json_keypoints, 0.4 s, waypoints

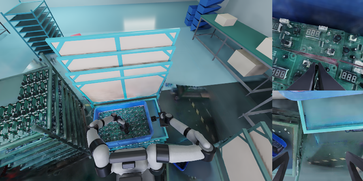R 314 -298 212, 3 -2 -100, 100 0 3, 89. L 297 49 19, -53 -20 -83, -34 94 -1, 5. Camera -76 -41 1218, 61 -3 -79, -8 -100 -2
{"right": {"points": [310.4, -295.5, 332.1, 259.5, -297.6, 210.5, 368.8, -298.1, 213.9]}, "left": {"points": [360.6, 72.5, 118.1, 293.2, 60.3, 18.8, 301.6, 36.8, 19.1]}}

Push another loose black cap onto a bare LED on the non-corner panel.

{"left": {"points": [359.9, 73.3, 130.1, 293.2, 60.1, 30.7, 300.2, 40.2, 30.9]}}
